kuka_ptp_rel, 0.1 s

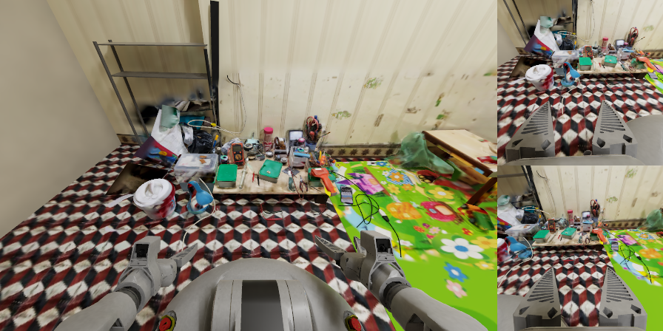R joints -107 1 9 -156 5 -45 6, 355 -260 291, 80 2 -60, 0 -100 -4, 119. L joints 108 1 -9 -155 -4 46 -6, 342 268 272, 77 -1 -63, -2 -100 -1, 119. Base. Camera 43 26 856, 78 0 -63, 0 -100 0

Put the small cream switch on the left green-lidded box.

SET_base({forward 4.9, left -0.4, turn_left 0.09})
